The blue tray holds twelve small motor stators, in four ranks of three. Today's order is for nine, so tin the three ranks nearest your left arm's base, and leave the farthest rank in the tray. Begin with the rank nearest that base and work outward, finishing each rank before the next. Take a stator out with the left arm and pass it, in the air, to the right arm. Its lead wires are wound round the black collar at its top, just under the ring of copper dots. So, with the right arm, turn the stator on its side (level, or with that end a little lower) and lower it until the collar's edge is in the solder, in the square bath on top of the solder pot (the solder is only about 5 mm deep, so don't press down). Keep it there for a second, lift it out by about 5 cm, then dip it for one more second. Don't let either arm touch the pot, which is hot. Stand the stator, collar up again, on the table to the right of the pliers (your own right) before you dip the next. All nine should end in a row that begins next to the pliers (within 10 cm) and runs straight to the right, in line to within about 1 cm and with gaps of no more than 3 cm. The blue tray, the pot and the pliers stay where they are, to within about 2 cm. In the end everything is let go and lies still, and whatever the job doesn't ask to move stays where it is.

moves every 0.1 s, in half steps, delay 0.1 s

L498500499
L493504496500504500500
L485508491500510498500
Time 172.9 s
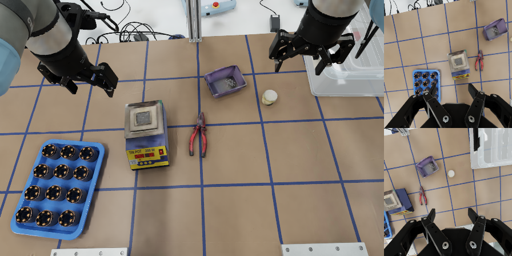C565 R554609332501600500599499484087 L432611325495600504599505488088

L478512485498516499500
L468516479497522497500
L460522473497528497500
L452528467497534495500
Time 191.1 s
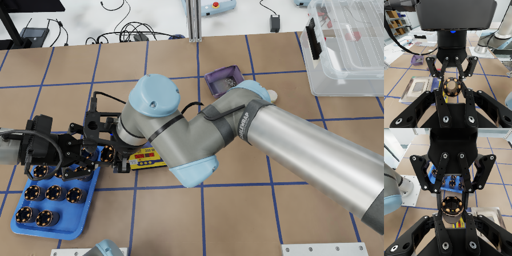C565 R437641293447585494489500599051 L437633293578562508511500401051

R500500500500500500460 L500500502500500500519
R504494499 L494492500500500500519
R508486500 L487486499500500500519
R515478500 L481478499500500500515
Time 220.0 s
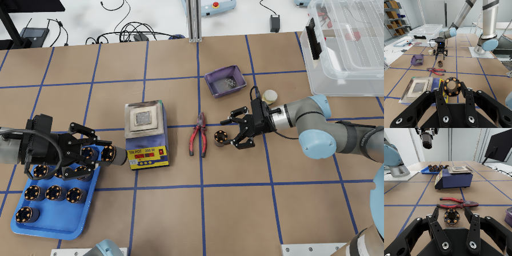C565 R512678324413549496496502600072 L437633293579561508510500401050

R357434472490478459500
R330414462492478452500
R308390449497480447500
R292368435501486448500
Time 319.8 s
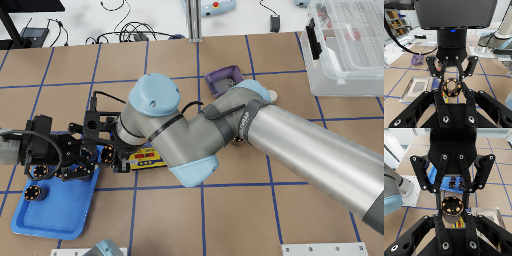C565 R437641293448585494489501599050 L437633293579561508511500401070

R519466503 L473472499
R521458503 L470468497
R524456504 L468466498
R517464504 L475474498
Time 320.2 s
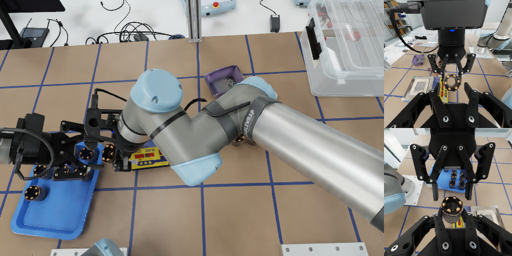C565 R439638293448585494489501599050 L435630293578561508511500401070

R513474503 L483482498
R507482502 L489490499
R504488501 L494494500
R502492501 L496498501
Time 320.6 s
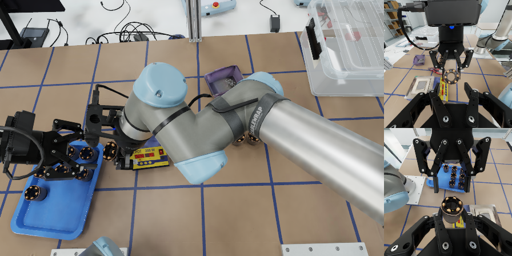C565 R441635293448585494489501599050 L432627293578561509511500401070

R500492502
R500494502
R500496502
hold
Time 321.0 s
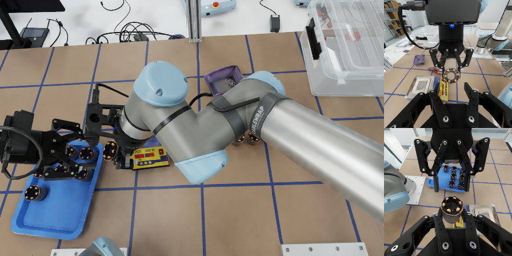C565 R441634293448585494489501599050 L432627293578561509511500401070

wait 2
L494506500502504501500
L471522501506510509500
L438548501513522517500
L397578501517534529500
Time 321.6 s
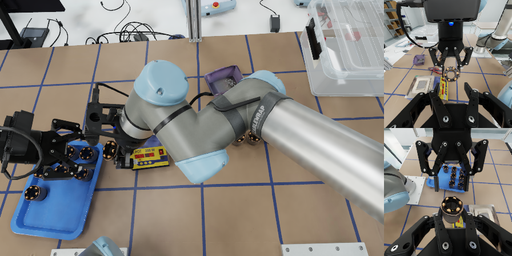C565 R441634294448585494489501599050 L430629293577563507508502400070

L355608497524548537500
L315632493526560545500
L280652485527572551500
L321620485520558540500
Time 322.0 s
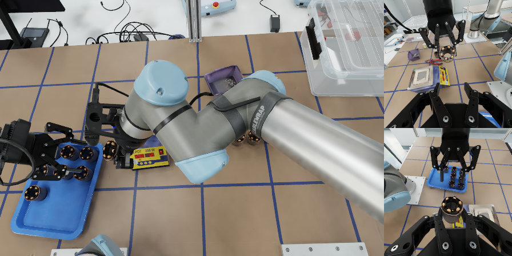C565 R441634294448585494489501599050 L412642293567574499487511402070

L304626477518564541500
L290628468514570540500
L265636458511578543500
L311608463506562533500
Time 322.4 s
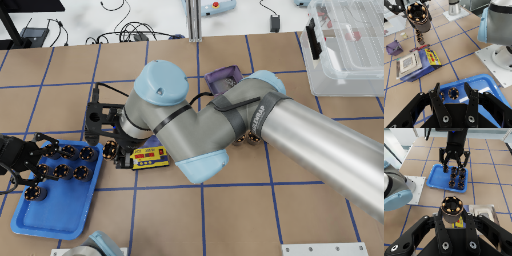C565 R441634294447585494489501599050 L388658290551585489458514410070

L307604456502562532500
L315596452499560529500
L318590449496558526500
L335578451493554522500
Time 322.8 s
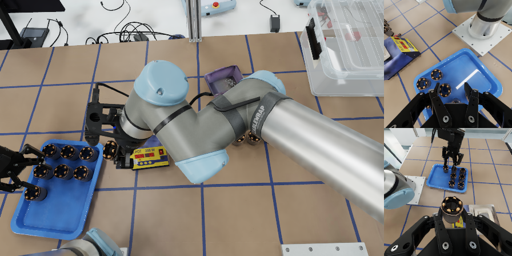C565 R441634294448585494489501599050 L367669285537591480437508423070

L372558460494542516500
L415538472495528512500
L451522484498516507500
L475512492499508502500
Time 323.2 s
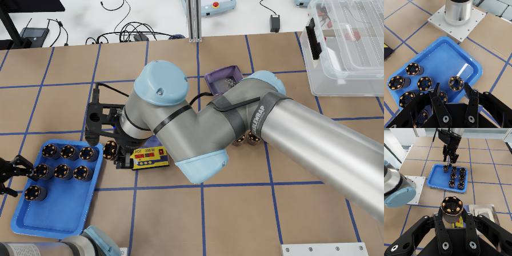C565 R441634294448585494489501599050 L351677280525593472423501436070

L489506497
L495502497
hold
hold
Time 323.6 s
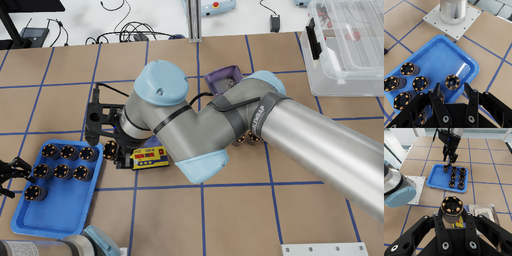C565 R441634294448585494489501599050 L349678280524593471422500438070

hold
R499502504504498499490
R501512514511494495490
R502526532522486488490
R506540556536476479490
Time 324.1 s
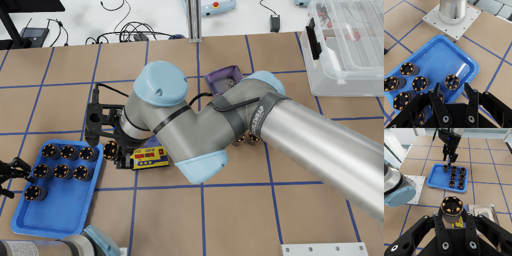C565 R441635294448585495488499599050 L348678279524593471422500438070

R508554581548466469490
R511564600560454458490
R515568618567446448490
R519568631573438438490
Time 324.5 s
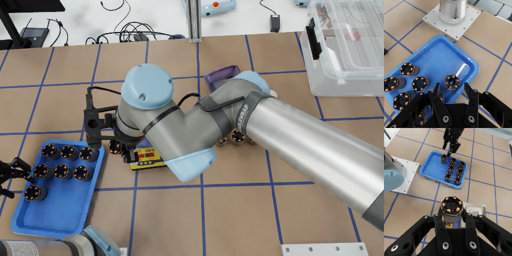C565 R442641302459591505475484595050 L348678279524593471422500438070

R521562639575432430490
R521554643574428424490
R521542643572428418490
R520528637567428413490
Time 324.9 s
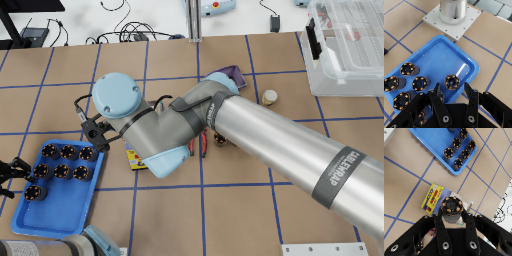C565 R445650320484595528440468573050 L348678279524593471422500438070

R517516626561432413490
R514504612553438415490
R510494597546446418490
R505488579537456427490
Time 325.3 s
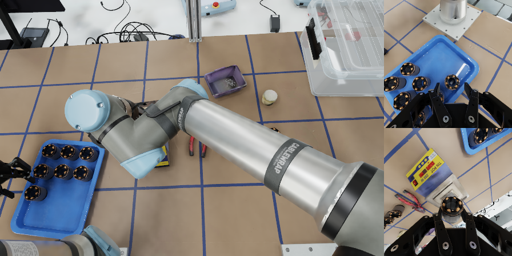C565 R447653334503588547415477548050 L348678279524593471422500438070

R503486561530464439490
R501488543522476455490
R501490529514484472490
R500494516508492483490
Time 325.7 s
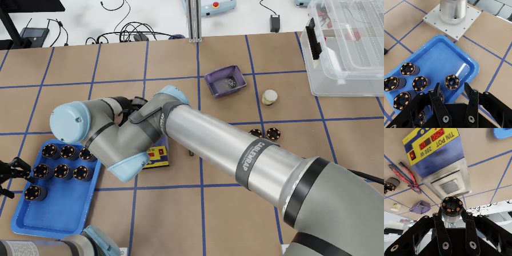C565 R448651342517578560405496532050 L348678279524593471422500438070

R500494510504496491490
R499496504
R499496502
hold
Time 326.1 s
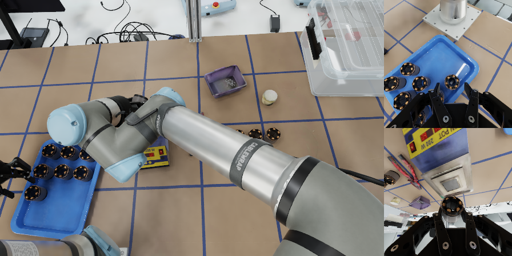C565 R448651343520576563404500529050 L348678279524593471422500438070

hold
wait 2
R500510500
R500518500
R502530500
